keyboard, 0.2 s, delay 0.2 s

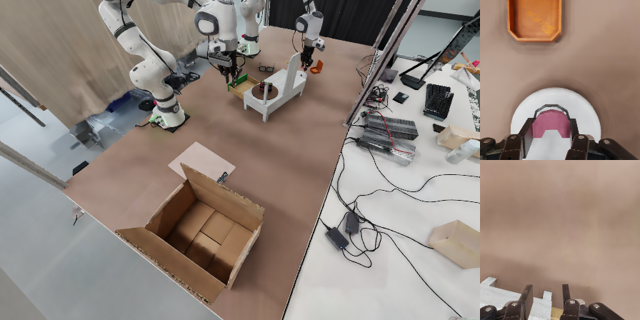R -61 592 947, 0 100 0, -87 0 49, 36. L 488 795 1448, 2 100 3, 32 2 -95, 42. Camera 864, -1 81 58, 100 2 0

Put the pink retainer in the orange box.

R> x1 L> d24 r4 w3 i1 q15 l1 x40
